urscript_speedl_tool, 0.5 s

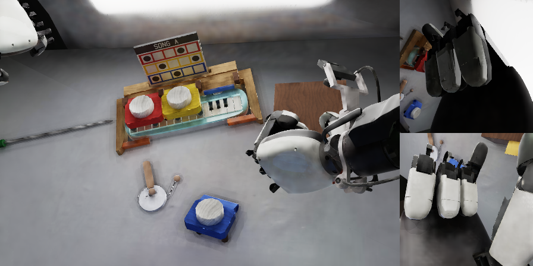R 27 587 439, 21 82 53, 93 -33 14, 42, tips 38 108 70, 42 40 77, 22 76 5, 36 77 -8, 48 76 -26. L -457 528 634, 1 100 0, 70 0 71, 53, tips 36 -106 67, 36 -27 70, 23 -70 6, 37 -68 -8, 51 -65 -21. Camera 719, -18 77 61, 98 22 0

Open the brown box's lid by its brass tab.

speedl(in_tool([-0.015, -0.001, 0.021, 0.25, -0.48, 0.47]), a=5) # right
rq_move(122) # right
set_thumb([0.000, 0.000, 0.000]) # right
set_index([0.000, 0.000, 0.000]) # right
set_middle([0.000, 0.000, 0.000]) # right
set_ring([0.000, 0.000, 0.000]) # right
set_little([0.000, 0.000, 0.000]) # right
speedl(in_tool([0.000, 0.000, 0.000, 0.00, 0.00, 0.00]), a=5) # left
rq_move(99) # left
set_thumb([0.000, 0.000, 0.000]) # left
set_index([0.000, 0.000, 0.000]) # left
set_middle([0.000, 0.000, 0.000]) # left
set_ring([0.000, 0.000, 0.000]) # left
set_little([0.000, 0.000, 0.000]) # left
